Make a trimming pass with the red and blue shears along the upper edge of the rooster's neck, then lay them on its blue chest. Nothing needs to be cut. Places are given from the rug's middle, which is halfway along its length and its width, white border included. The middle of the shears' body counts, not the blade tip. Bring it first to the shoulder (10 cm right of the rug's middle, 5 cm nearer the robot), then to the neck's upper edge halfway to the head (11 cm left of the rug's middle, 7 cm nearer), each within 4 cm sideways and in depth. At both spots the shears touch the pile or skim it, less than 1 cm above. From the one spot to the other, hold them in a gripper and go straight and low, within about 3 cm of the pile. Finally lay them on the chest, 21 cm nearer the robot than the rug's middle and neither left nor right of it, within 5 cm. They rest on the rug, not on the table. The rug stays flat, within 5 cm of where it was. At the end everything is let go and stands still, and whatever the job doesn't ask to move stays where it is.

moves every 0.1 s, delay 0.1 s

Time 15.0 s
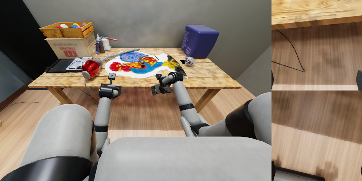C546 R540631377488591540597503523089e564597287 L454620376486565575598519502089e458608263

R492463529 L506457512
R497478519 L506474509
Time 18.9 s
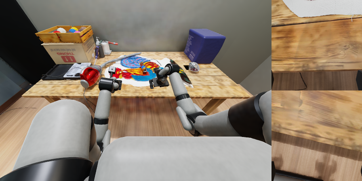C546 R537625384489591541597502523089e561591293 L455612379487565575598518501089e458605269

B519504500
B519504500
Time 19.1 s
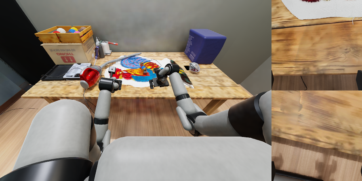C546 R537625384489591541597502523089e561591293 L455612379487565575598518501089e458605269

B518504500
B518504500
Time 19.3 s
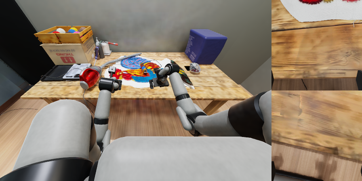C546 R537625384489591541597502523089e561591293 L455612379487565575598518501089e458605269

B518505500
B519505500
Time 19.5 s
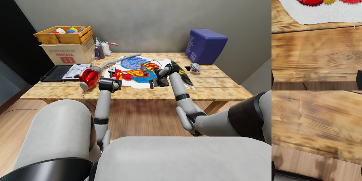C546 R537625384489591541597502523089e561591293 L455612379487565575598518501089e458605269

B519505500
B519504500
